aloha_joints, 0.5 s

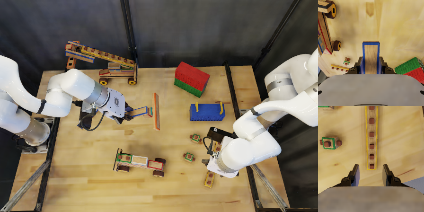R joints 178 20 -136 28 20 44 141, -229 -283 121, -2 1 -100, -41 -91 0, 44. L joints -5 -15 4 33 -2 18 181, 0 62 210, -1 -47 -88, 100 1 -2, 31. Camera -350 -63 988, 44 0 -90, -4 -100 -2
[-0.084, -0.261, 0.066, 0.572, -0.043, 0.322, 3.160, 0.35, 3.107, 0.343, -2.369, 0.492, 0.341, 0.760, 2.453, 0.49]

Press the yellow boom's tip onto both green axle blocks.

[-0.093, -0.318, 0.026, 0.439, -0.185, 0.091, 2.847, 0.24, 2.989, 0.110, -2.248, 0.437, 0.137, 0.525, 2.601, 0.56]
